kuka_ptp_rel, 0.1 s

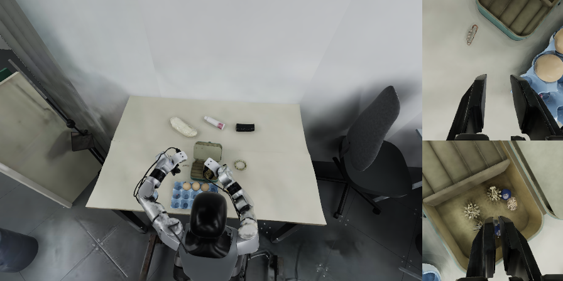R joints -69 -10 35 26 2 64 36, 387 7 33, 42 39 -82, 82 -55 16, 6. L joints -87 63 -64 24 -27 54 -65, 355 188 94, 20 -27 -94, -82 -58 0, 26. Camera -145 -5 1119, 56 3 -83, 7 -100 1

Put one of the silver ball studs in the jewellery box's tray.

R: PTP_REL {A1 -0.06, A2 0.02, A3 0.00, A4 -0.09, A5 0.03, A6 0.10, A7 0.01}
R: GRIP(0.0)
L: GRIP(25.8)
